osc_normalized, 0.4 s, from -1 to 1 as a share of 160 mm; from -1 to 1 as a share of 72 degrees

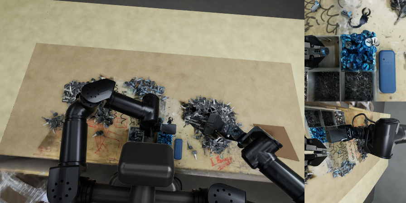R 320 -194 285, 36 73 -58, 93 -34 15, 6. L 302 1 66, 1 0 -100, -100 2 -1, 12. Camera 29 -14 1200, 38 1 -93, 9 -100 2

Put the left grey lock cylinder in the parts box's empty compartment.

[0.002, 0.004, -0.002, 0.000, 0.000, 0.000, 1.00, 0.014, -0.050, -0.192, 0.000, 0.000, 0.000, 1.00]
